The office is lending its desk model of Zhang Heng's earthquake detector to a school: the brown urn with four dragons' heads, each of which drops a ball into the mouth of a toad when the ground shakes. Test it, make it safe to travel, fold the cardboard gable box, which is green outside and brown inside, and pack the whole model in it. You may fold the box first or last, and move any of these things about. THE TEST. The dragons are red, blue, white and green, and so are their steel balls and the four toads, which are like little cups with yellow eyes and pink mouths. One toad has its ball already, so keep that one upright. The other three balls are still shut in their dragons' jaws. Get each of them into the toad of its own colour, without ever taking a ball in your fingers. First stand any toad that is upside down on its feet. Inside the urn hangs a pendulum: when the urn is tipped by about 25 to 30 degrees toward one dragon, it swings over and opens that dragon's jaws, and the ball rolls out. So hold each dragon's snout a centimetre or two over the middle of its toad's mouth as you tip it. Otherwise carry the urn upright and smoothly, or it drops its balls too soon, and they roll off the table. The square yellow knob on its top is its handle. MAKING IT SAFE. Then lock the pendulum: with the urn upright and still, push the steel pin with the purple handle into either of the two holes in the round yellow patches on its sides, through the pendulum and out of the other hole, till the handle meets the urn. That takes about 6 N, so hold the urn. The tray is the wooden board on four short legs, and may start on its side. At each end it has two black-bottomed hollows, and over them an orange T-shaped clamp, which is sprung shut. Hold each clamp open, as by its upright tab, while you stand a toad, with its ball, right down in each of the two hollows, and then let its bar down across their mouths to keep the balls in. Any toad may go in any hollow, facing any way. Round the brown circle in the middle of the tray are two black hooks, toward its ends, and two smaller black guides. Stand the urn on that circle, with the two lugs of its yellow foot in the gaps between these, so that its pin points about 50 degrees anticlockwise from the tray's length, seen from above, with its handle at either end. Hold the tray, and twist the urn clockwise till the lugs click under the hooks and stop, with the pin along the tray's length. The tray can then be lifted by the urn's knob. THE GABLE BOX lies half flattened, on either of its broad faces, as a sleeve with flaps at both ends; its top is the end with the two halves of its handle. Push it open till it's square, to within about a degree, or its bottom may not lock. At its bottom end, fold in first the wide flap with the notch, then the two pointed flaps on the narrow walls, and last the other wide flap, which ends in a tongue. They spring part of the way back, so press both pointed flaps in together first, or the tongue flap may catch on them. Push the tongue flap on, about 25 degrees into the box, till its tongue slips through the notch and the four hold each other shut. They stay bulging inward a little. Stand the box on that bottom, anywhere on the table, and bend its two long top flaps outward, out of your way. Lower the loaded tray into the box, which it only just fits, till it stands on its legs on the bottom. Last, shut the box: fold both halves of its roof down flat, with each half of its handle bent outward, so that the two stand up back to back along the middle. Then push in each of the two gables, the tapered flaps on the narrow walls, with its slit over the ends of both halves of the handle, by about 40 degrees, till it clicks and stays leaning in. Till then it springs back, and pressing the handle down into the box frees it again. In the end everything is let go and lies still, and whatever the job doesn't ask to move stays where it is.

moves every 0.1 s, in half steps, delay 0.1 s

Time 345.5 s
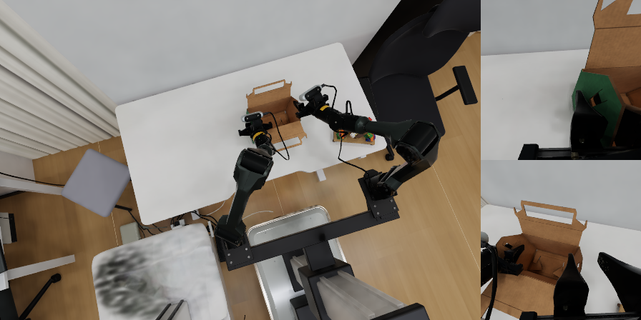C578 R561756362454565561582504557046 L511774351471558576594504533022

R586518480492510494500 L499450488505496498500
R584518479492512494500 L503442479
R584518479491512496500 L506436472
R584518479491514496500 L509430471
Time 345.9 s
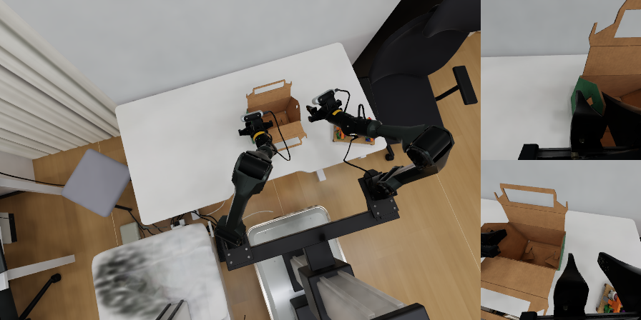C578 R575759358460569560586504552046 L511767349471557577594501535022

R584518479489516495500 L510426469
R584518479491516496500 L498438471497504497500
R587520478491516496500 L487450472496506494500
R587520478491518496500 L477458474495508491500
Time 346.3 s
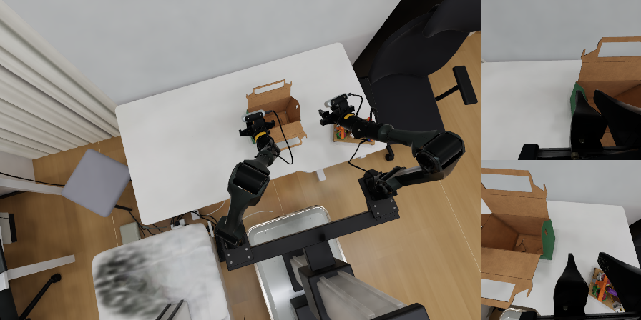C578 R589762354467573559590504544046 L511755345471556578594501535022

R585520478491520496500 L456476480492510488500
R585518478491522496500 L440492483491514485500
R585520478490522498500 L430504485490516482500
R588520477490524498500 L430510485486512483500
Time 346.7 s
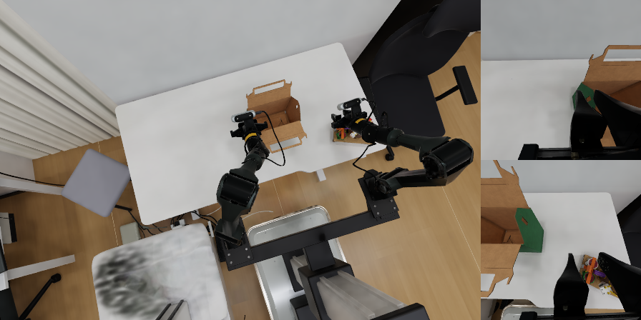C578 R602764350475577559594504533046 L502750342478560577595495531022

R586520476490526498500 L431510483484510486500
R586520476490526498500 L431508483484510488500
R586520476490528498500 L427510482479508493500
R582520476490530498500 L429510483477506498500
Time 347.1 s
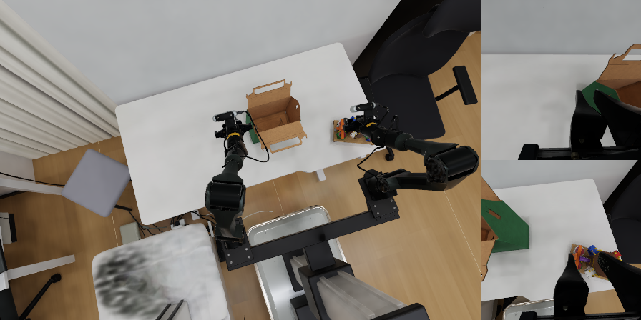C578 R616767346485580557598504519046 L489752340487567573596490527022

R574518479492526498500 L434506485478506501500
R553512485494520499500 L453498492484504501500
R543510487494518499500 L460496495487504505500
R538510489496516500500 L464496497489502506500
